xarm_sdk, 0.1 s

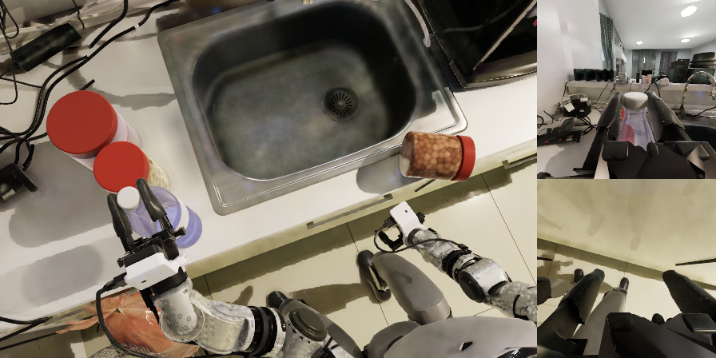R 239 -173 -289, 53 -1 -85, 5 -100 4, 78. L 460 293 308, 95 -10 30, -11 -99 3, 31. Camera 271 193 841, 21 -12 -97, -51 -86 0
right.set_servo_cartesian([239.2, -173.4, -289.5, 177.4, -32.0, 4.1])
right.set_gripper_position(846)
left.set_servo_cartesian([459.5, 292.6, 308.4, 5.9, -72.2, 168.0])
left.set_gripper_position(336)

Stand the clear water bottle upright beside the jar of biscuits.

right.set_servo_cartesian([239.1, -173.5, -289.5, 177.4, -31.9, 4.1])
left.set_servo_cartesian([456.9, 290.4, 318.2, 1.9, -70.9, 171.3])
left.set_gripper_position(0)
